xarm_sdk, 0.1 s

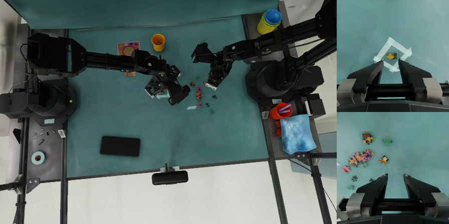R 36 -232 42, 0 0 -100, 82 -57 0, 31. L 23 -6 25, 0 1 -100, -58 82 1, 30. Camera -271 -8 861, 21 -1 -98, -10 -100 -1
right.set_servo_cartesian([35.7, -231.8, 41.9, 179.8, -0.2, 55.3])
right.set_gripper_position(394)
left.set_servo_cartesian([22.6, -5.6, 24.6, 179.6, 0.4, -144.8])
left.set_gripper_position(378)

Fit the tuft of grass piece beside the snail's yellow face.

right.set_gripper_position(382)
left.set_servo_cartesian([20.4, -7.7, 28.1, 180.1, -0.1, -145.1])
left.set_gripper_position(393)
